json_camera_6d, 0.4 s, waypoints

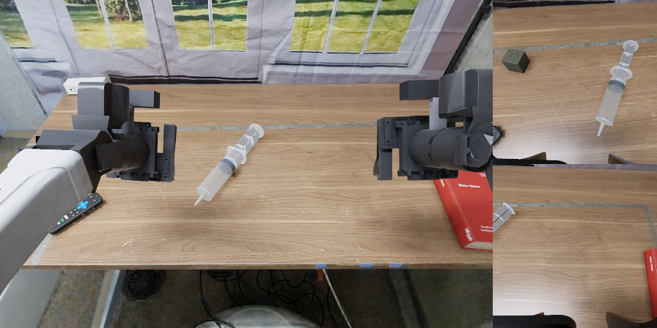R 277 14 557, -1 -6 100, 100 -3 1, 73. L -184 17 601, 9 -6 99, 99 6 -9, 73. Camera 627, -1 -69 -72
{"right": {"position": [0.277, 0.014, 0.557], "rotation": [-0.034, -0.997, -0.062, 0.999, -0.035, 0.010], "gripper": 0.073}, "left": {"position": [-0.184, 0.017, 0.601], "rotation": [0.054, -0.996, -0.067, 0.994, 0.060, -0.089], "gripper": 0.073}}

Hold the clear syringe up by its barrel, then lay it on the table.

{"right": {"position": [0.277, 0.014, 0.557], "rotation": [-0.034, -0.997, -0.062, 0.999, -0.035, 0.010], "gripper": 0.073}, "left": {"position": [-0.092, 0.009, 0.743], "rotation": [0.318, -0.945, -0.077, 0.884, 0.325, -0.337], "gripper": 0.073}}
